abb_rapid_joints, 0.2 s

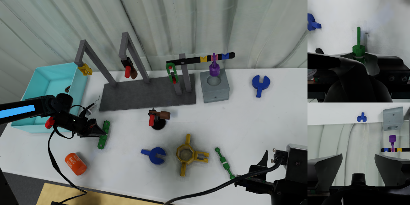R joints -19 44 25 -7 -11 -5, 298 -310 244, 88 -7 -48, 8 100 0, 58. L joints 13 130 79 -46 33 13, 371 257 27, 3 -56 -83, -6 83 -56, 26. Camera 165 -189 705, 45 32 -84, 20 -95 -26
T_ROB_R: MoveAbsJ [-18.9,43.5,24.7,-7.2,-11.0,-4.9], vmax, fine, tool0;
T_ROB_R: g_MoveTo 58.5;
T_ROB_L: MoveAbsJ [12.8,130.1,78.8,-45.6,33.4,13.1], vmax, fine, tool0;
T_ROB_L: g_MoveTo 25.5;

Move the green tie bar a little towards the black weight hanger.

T_ROB_R: g_MoveTo 58.9;
T_ROB_L: MoveAbsJ [13.1,130.2,79.0,-46.1,34.3,13.9], vmax, fine, tool0;
T_ROB_L: g_MoveTo 0.0;
